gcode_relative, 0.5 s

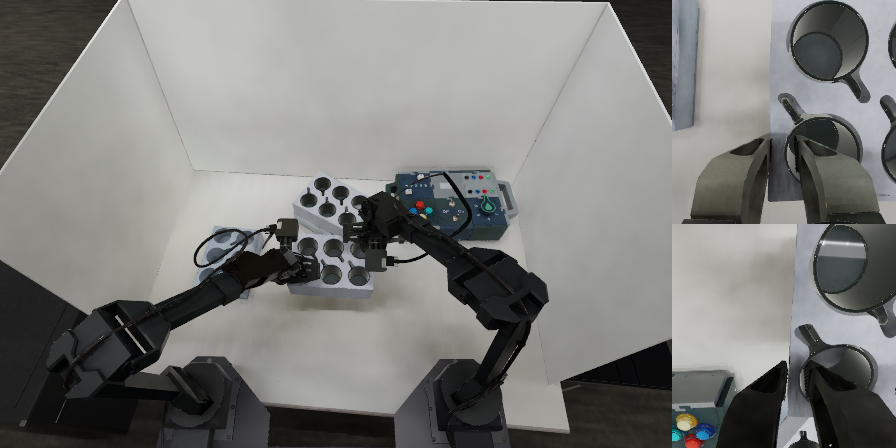R 339 -99 185, -1 1 -100, 3 100 1, 11. L 276 99 183, 32 -2 -95, -6 -100 0, 16. Camera -104 -24 1030, 53 2 -85, 0 -100 -2

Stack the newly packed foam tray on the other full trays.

T1 G91 G1 X64.5 Y-2.8 Z0.2 A0.1 B0.2 C-10.6 S0.0
T2 G91 G1 X104.0 Y4.6 Z-0.2 A0.2 B-0.5 C-10.9 S0.0
